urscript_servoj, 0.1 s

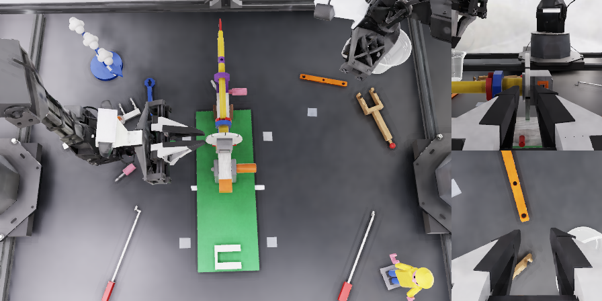R joints -47 -7 36 0 49 -22, 240 -244 117, 15 15 -98, 90 -42 7, 24. L joints 17 35 54 16 -102 -1, 72 49 112, 2 -97 22, -100 -3 0, 12. Camera -156 -7 800, 29 1 -96, -1 -100 -1
servoj([-0.8238, -0.1174, 0.6304, -0.0017, 0.8474, -0.3830]) # right
rq_move(155) # right
servoj([0.2939, 0.6030, 0.9491, 0.2738, -1.7812, -0.0090]) # left
rq_move(204) # left

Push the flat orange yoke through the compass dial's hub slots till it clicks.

servoj([-0.7955, -0.0363, 0.5959, -0.0074, 0.8597, -0.4279]) # right
rq_move(152) # right
rq_move(199) # left
